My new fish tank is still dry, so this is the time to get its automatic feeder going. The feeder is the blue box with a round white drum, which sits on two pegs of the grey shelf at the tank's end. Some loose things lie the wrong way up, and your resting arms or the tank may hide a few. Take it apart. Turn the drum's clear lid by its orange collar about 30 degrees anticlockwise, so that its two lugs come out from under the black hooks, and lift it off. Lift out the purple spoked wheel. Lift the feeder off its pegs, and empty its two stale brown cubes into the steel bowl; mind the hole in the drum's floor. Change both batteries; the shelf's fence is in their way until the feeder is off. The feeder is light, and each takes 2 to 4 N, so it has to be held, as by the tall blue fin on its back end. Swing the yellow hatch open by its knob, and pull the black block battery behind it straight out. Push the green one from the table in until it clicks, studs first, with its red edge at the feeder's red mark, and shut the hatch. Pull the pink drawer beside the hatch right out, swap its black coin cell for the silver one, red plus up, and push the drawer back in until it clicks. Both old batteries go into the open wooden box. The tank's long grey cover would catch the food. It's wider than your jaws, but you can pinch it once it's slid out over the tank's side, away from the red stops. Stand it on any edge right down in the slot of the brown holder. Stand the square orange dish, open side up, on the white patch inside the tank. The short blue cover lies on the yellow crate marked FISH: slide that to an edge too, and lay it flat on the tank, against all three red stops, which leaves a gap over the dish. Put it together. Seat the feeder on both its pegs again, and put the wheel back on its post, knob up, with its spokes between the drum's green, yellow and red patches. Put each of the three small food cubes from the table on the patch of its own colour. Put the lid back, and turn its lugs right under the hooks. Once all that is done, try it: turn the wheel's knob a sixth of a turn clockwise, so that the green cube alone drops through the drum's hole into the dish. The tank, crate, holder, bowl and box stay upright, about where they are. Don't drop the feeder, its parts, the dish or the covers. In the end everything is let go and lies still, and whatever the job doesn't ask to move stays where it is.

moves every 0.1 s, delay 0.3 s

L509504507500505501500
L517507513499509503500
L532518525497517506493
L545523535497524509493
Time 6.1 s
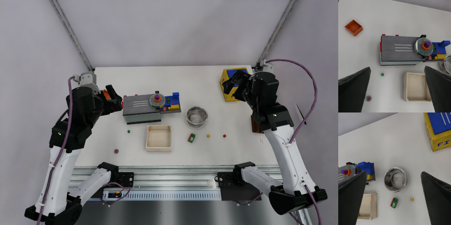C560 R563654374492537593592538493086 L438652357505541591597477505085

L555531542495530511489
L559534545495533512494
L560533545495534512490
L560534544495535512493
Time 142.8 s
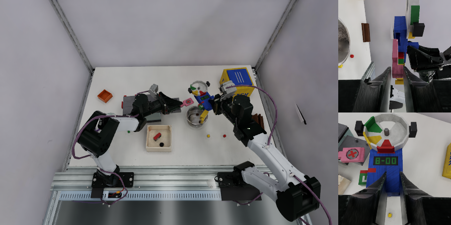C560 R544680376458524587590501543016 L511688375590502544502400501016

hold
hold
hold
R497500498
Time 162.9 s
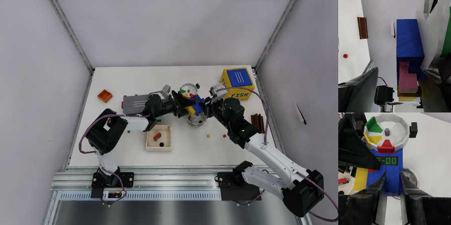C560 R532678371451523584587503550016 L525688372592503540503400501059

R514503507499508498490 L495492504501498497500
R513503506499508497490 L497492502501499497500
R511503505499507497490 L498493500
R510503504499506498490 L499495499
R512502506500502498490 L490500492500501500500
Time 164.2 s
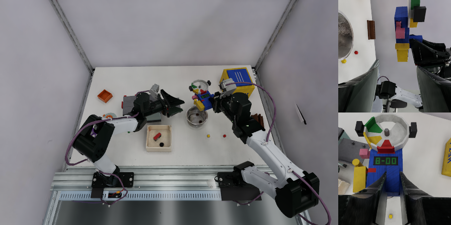C560 R545681380462527588592503539016 L510688373589512544512401502059

R501511563514495500490 L453515489501512537500
R500530556513495500490 L448515488501512540495
R499542551512495500490 L443515488501512542500
R500550546510495499490 L435515491502512546495
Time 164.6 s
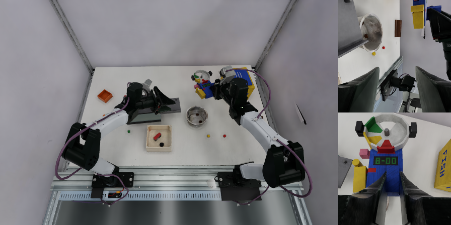C560 R549686400464527589593504537016 L498691375583537542541409499054

R500555542509496499490 L428516493502512550500
R500551536508496499490 L424518496502511553494
R499544533507496499490 L421521498501511555500
R497522526509495499490 L422520500501510555494
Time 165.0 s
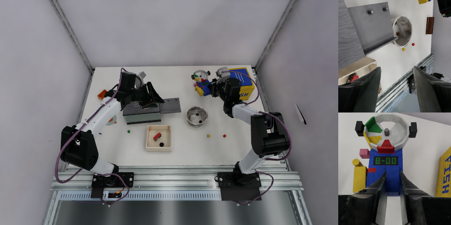C560 R552706416465527590593504535016 L483690378567561542570429491049

R496504521511495500490 L423515505502510554500
R494494514511495500490 L442517517501509543500
R493495510510495500490 L459520527500508533500
R493500506508495499490 L479522529497506520500
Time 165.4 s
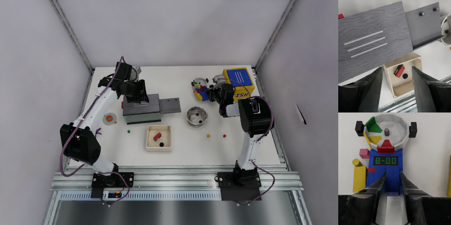C560 R554728424467531589594504534016 L461693383530584545595475482042

R493505503506495499490 L492521524496505511500
R493506501504495499490 L499512518497504506500
R494505501504495499490 L501505515499504503500
R494503500503495499490 L502500512500503502500
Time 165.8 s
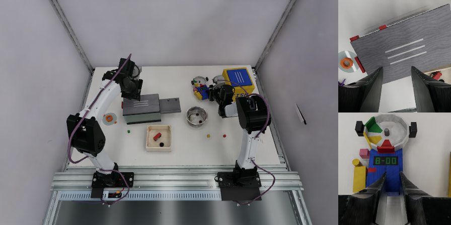C560 R554730426466527590594503534016 L452701391511589543597498478042

R494502499502495499490 L501501509500503502500
R494502498502495499490 L501501505499503502500
R494502498501495499490 L500500503499503502500
R494502498501495499490 L500499502499503502500
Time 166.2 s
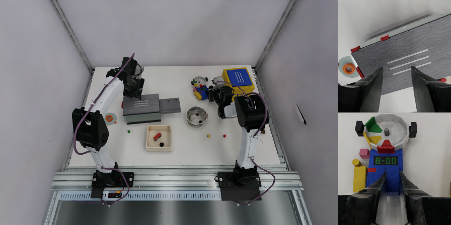C560 R553731427466525591594503534016 L453702394511589543597499477042

R494502498501495498490 L500499502499502502500
R495501498501495499490 L500499502
R495501498501496499490 L500499502
R496501498 L500500500498502501500
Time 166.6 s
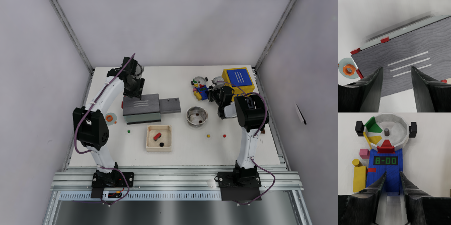C560 R553731427465525590594502535016 L453703395511589543597500476042

R498501499 L500501497498502501500
L499502495497501501500
L499502495
L500501496
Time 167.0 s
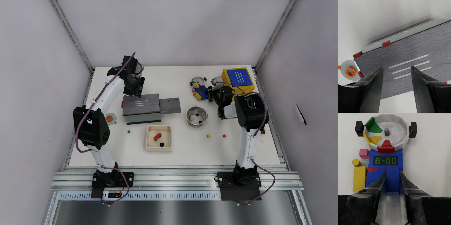C560 R552731427462524589592501539016 L453702397511589544597501476042

L500501498
hold
hold
hold
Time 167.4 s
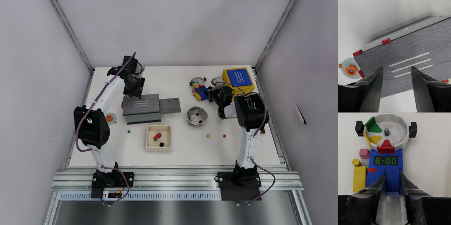C560 R552731427462524589592501539016 L453702396510590542597501475042

hold
R501500500500501500527 L503502509500500500484
R501501500500501500527 L504504517499500499484
R501501500499501500524 L507506527499500499472
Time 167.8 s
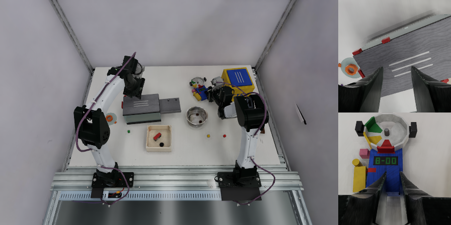C560 R552731427462524589592501539016 L452702395510590542597501475042

R501507498497501500500 L507508532498499499482
R501509496495501500500 L506511529499499499484
R501510496495501500500 L504513524500499499495
R502502493494501500500 L501515512499499499493
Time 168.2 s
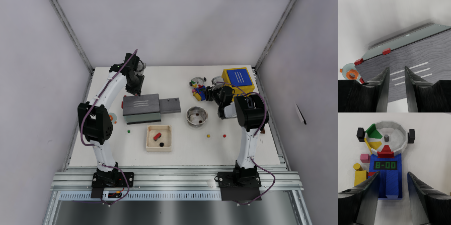C560 R552729427462521590592500539041 L454704403510590542597501475009

R503496491494500500500 L500512507
R503491491495500500500 L500506506
R502482492 L500503505503499498500
R502480493 L500504504
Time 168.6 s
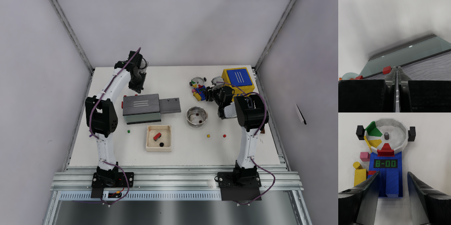C560 R552730427462523589592501539041 L455708408509591540597501475000

R502484493 L500505503
R503488493499501500500 L499506501
R503490493 L499505500500499499500
R503489493 L499505499
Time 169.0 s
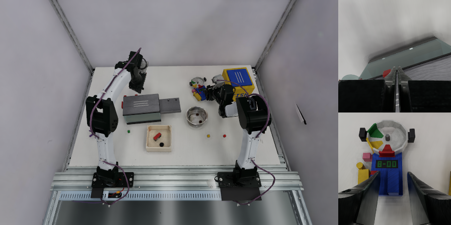C560 R552726426462524589592501539041 L456709409509591541597501475000

R503489493 L499505499
R502491493 L499505499
R502494494 L499505499
R502497494 L499505499
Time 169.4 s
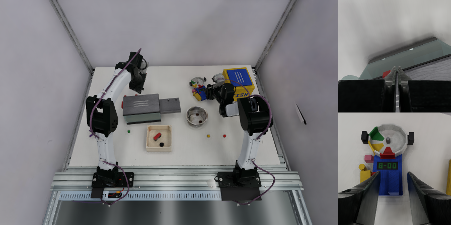C560 R552724426462524589592501539041 L456710409510591541597501475000

R502498494 L499505499
R502497494 L499504499
R502497494
R502496495 L500498502
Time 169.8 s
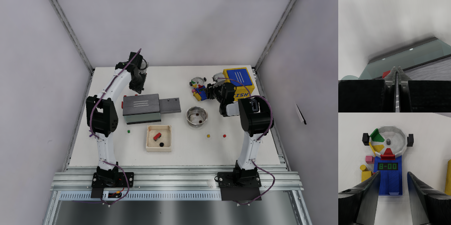C560 R552723426462524589592501539041 L456710409509591540597501475000

R502496498 L501496502
R502498499 L501496501
R501502499 L502496500
R501503499 L502496500
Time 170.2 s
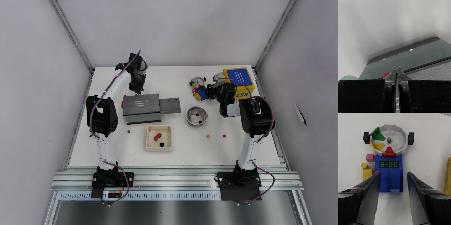C560 R552722424462525589592501539041 L455712409509591540597501476000

L501497500
L501496500
L501497500
R500497499 L502497495
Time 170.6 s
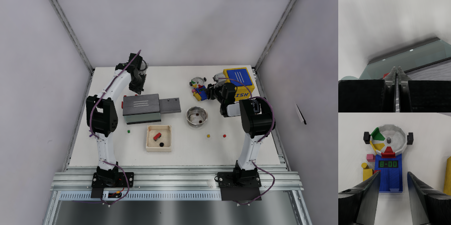C560 R553722424462525589592501539041 L455712409509591540597501476000

R501494498 L502496491502500499500
R501490498 L502497485
R501487498 L503496482
R500489499 L503496480
R500494500 L504499478
L505501479
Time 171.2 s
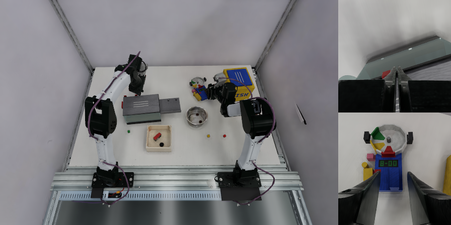C560 R553720424462526589592501539041 L455712407510591541597500476000

L505503478
L505504480497501501500
L504505482496501502500
L503506485496501502500
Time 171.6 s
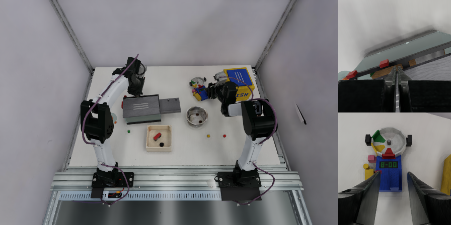C560 R553719423462525589592501539041 L455710402511589544597499477000

L502506486496501502500
L502506487496501502500
R500498501 L502506488496501502500
R500498501 L501501488495501502514
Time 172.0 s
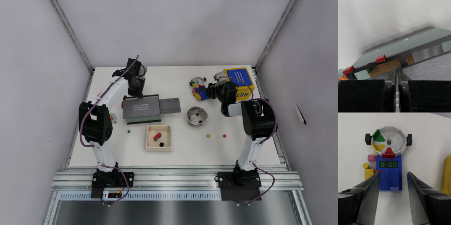C560 R553719423462526589592502539041 L455710400511589544597499477000

R500498501 L500496489494501503506
R500498501 L500489490494501503512
R500498501 L500482493495501502500
L501484498497501501507
